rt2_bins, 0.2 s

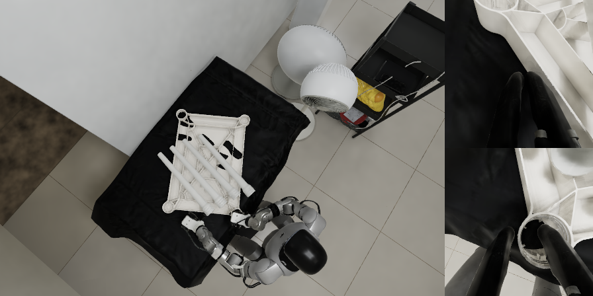R 229 83 31, 53 32 -79, 53 -85 1, 28. L 398 243 26, 77 -2 -64, 16 -96 21, 0. Camera 279 118 1455, 18 -16 -97, -68 -73 0

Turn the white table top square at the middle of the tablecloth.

0 128 128 148 135 117 140 147 117 136 142 136 135 117 255
